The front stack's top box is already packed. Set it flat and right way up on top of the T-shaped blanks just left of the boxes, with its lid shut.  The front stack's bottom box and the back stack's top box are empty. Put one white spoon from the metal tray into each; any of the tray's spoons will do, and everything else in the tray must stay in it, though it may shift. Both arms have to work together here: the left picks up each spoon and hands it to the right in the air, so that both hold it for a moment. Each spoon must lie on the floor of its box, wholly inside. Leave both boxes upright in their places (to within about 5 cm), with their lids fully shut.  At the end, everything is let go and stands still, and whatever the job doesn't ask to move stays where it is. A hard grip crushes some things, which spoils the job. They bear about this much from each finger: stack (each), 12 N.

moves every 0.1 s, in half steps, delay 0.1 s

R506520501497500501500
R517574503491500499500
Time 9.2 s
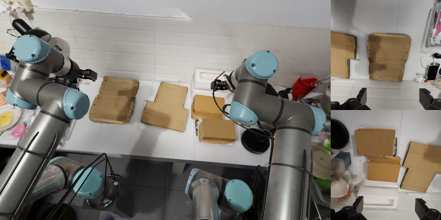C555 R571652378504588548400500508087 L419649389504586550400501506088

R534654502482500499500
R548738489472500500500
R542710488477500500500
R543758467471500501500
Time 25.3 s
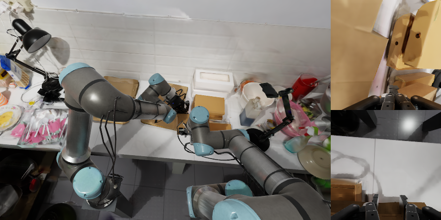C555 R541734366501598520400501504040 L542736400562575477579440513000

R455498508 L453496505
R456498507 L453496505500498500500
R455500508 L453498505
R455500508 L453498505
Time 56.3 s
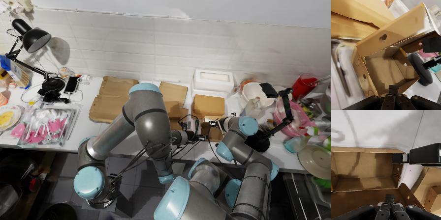C555 R575723379484584552401483498000 L570744368582550527556434450000

R503484541
R504486544
R505488547
R505490543
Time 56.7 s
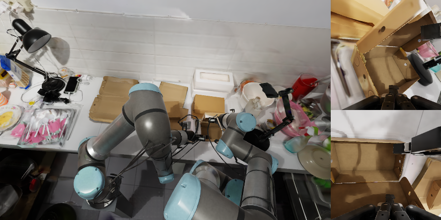C555 R576721384487584553401485499000 L570744368582550527556434450000

R503494530
R502496520
R502502501 L492494498
R499506486 L481488496
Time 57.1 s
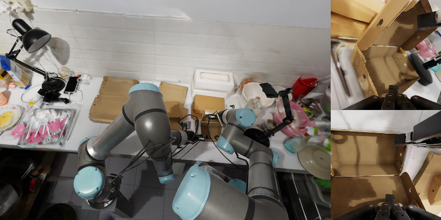C555 R576720388487584553401485499000 L570744368582550527556434450000

R499510474 L471482494499500502500
R498512468 L467480492
R496514467500498500500 L464478495496498502500
R495514465500496500500 L463480496495498504500
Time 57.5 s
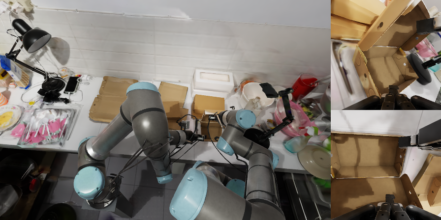C555 R576720386487583554401486499000 L567742368582550527557434450000

R492514467500490496500 L459482499494496506500
R487512467500484493500 L458482501493496508500
R483510469503474488500 L456482499493496508500
R477508472502464485500 L456482499493496508500
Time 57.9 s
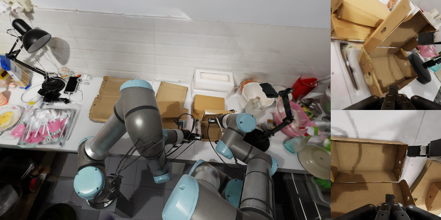C555 R575721382486584553401488494000 L562740367580553527559434453000

R476508474504458481500 L455482501493496508500
R473506475503454479500 L455482501493496508500
R472506476503452479500 L455484501493496508500
R470506475503452479500 L455484501493496508500
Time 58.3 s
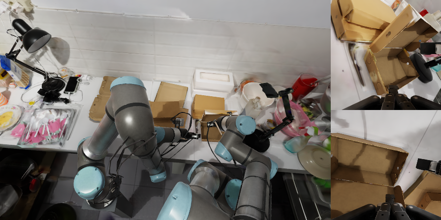C555 R572722379484584552403496477000 L557738367578556526562435456000

R469506477503450479500 L456484499493496508500
R469506477503450479500 L456484499493496508500
R469506477503450479500 L456482499493496508500
R470506475504450477500 L455482501492496509500
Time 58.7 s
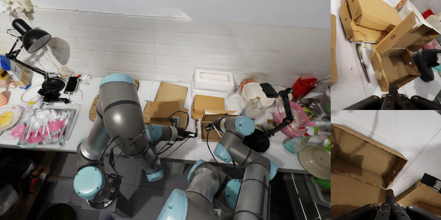C555 R568722376481585550410504457000 L552736367576559526564436459000

R470506475504450477500 L455482501492496509500
R472504476504450477500 L455482501492496509500
R472506476504450477534 L453484500493496508519
R472506476503450479534 L453484500493496508519
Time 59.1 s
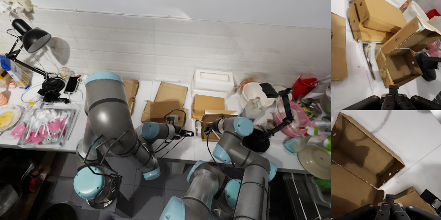C555 R565722373479586547421513440000 L547733367573563525567437462000

R471504478503450479534 L454484498493496508519
R471504478503450479534 L456484499493496508519
R471504478504450477522 L456484499493496508509
R472504476504450477509 L455484501492496509500
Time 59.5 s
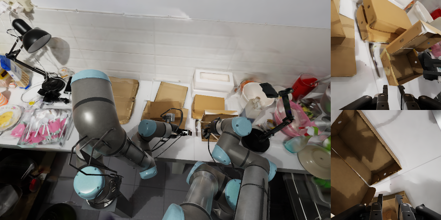C555 R562723371477587544435520427030 L542732367571566524569438464020

R472504476504450477500 L455484501492496509500
R474504477503452479500 L456484499493496508500
R478504482503462483500 L465486500494498506500
R480504483503464483500 L468488499494498506500
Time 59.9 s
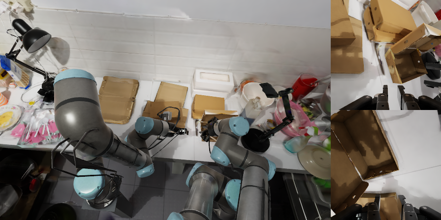C555 R558723368476588541455527415034 L536729367568569523572439467020

R481502484502466485500 L469488500496498507500
R483502485502468485500 L471490501497498505500
R483502485502470485500 L472490500497498505500
R485502486503472488500 L472490500497498505500
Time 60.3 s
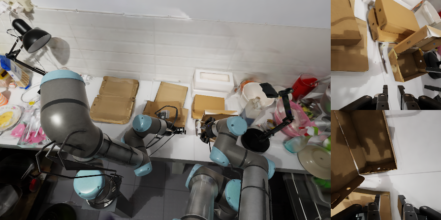C555 R556723366476589539467530410034 L533728367567571523574440469020

R487504487503474488500 L475492499495498504500
R486504489502476489500 L477492500495498504500
R489502491502478489500 L479492499
R491500492501482491500 L483490501
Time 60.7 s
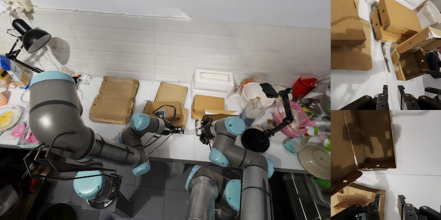C555 R554723365477590537479533408034 L530727367566572522575441470020

R492500493501484494500 L486490501498498503500
R492500493501486494500 L488490500
R494500494500488496500 L488490500
R494498494500490496500 L490490501
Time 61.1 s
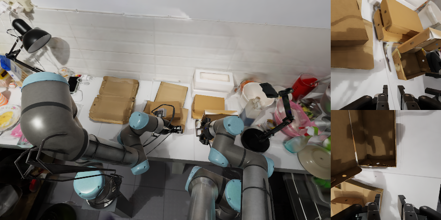C555 R553723364477590536487534407034 L529725367565573521576442471020

R496498495500490496500 L492492502
R498490496500492496500 L492484502
R498482496499494497500 L495476501
R499484497 L495478501
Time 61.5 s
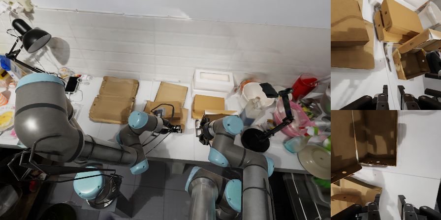C555 R552722364477591535491534406034 L528724367564574522576442472020

R499488497 L497482501
R498494499 L499488502
R500498500 L499494502
hold
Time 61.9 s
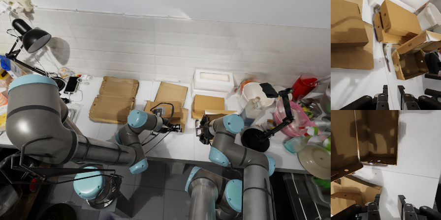C555 R552721363477591535492534406034 L527722367564574522576442472020

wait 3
L498500503499498502500
L493502512496492502500
L483506525492484502500
L470510543489472503500
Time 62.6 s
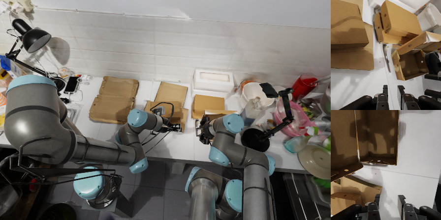C555 R552721364477591535492534406034 L527722368564574522577442473020

L457514561485462502500
L440518578480450502500
L423522594477438503500
L405526609473426503500
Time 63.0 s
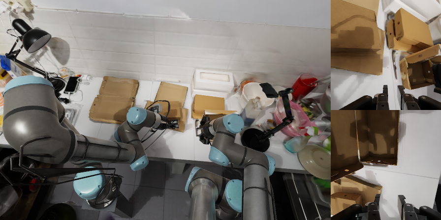C555 R552721364477591535492534406034 L522723374559576526580442487020

L387528619471416501500
L366530627468406502500
L348530631468396499500
L326530632466388498500
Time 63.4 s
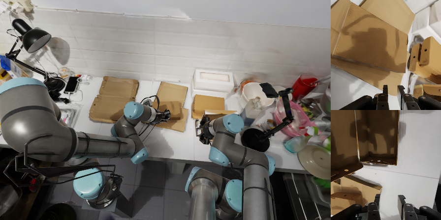C555 R552721364477591535492534406034 L510726388548580535579443521020

L308530628467380497500
L289530624468374495500
L272530613470368492500
L256528602473364491500
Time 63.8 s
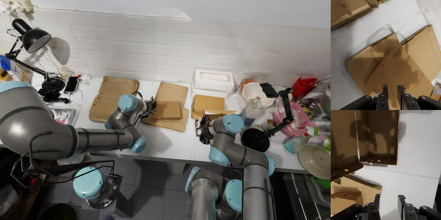C555 R552721364477591535492534406034 L488730404530585543558448563020

L308522572481394493500
L299520560484392493500
L288518548485386494500
L260518539486374492500
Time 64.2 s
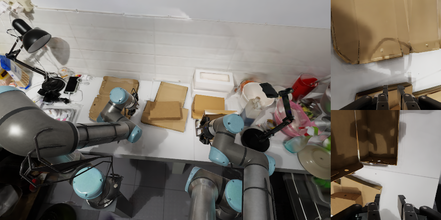C555 R552721364477591535492534406034 L462732414511589545518454587020

L237516528488364493500
L293512516491392495500
L287510502494390494500
L282508487498388496500
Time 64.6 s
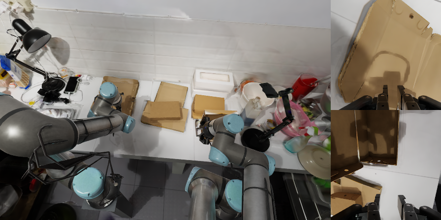C555 R552721364477591535492534406034 L434734418491591540471459586020

L263506473499378497500
L249504456501370498500
L247500440503366499500
L253498426505368503500
